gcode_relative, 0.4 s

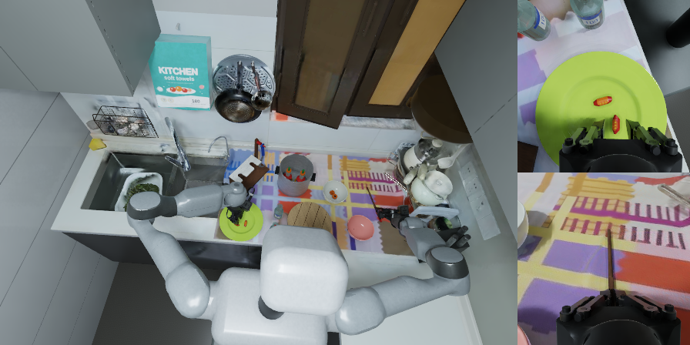R 570 -562 13, 63 15 -76, 23 -97 0, 7. L 410 159 63, -1 -5 -100, -94 34 -1, 33. Camera -89 42 1349, 52 3 -85, 9 -100 2

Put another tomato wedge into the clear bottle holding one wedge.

T1 G91 G1 X0.0 Y0.0 Z0.0 A0.0 B0.0 C0.0 S0.0
T2 G91 G1 X1.1 Y7.9 Z-4.3 A2.0 B-0.4 C-0.7 S34.0
